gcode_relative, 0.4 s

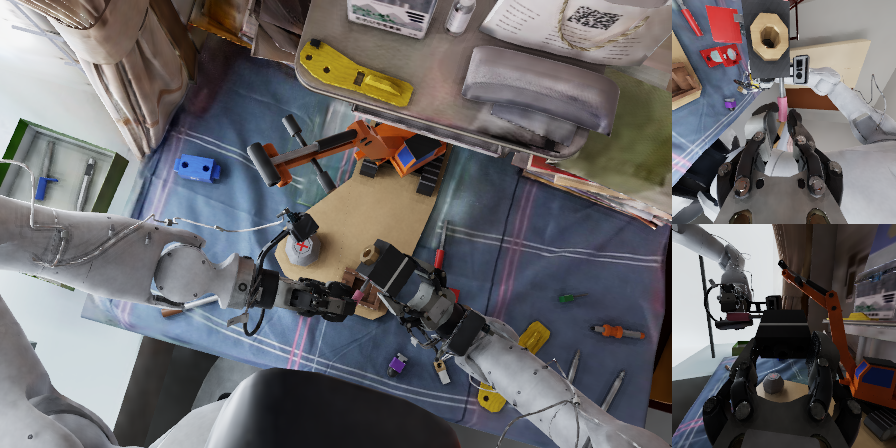R 318 -61 215, 28 80 54, 94 -34 2, 68. L 252 1 252, 8 -96 -26, -12 -27 95, 11. Camera 218 8 1192, 16 4 -99, 27 -96 0

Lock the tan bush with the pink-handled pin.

T1 G91 G1 X0.7 Y0.1 Z0.1 A0.1 B0.0 C0.0 S26.2
T2 G91 G1 X-9.9 Y3.4 Z-0.2 A0.1 B-0.2 C0.0 S7.0
